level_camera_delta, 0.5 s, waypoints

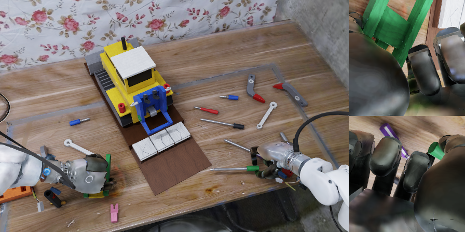R 248 839 376, -47 88 0, 0 0 -100, 14, tips 54 -142 239, 54 -166 239, 48 -134 149, 70 -130 139, 78 -143 115. L -230 824 340, -3 88 47, 100 1 6, 66, tips -33 120 243, -35 198 243, -7 148 143, 14 148 139, 24 161 123. Camera 893, 0 83 56, 100 0 0

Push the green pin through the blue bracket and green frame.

R532483542494490499486 L536480464508493502457i500500500
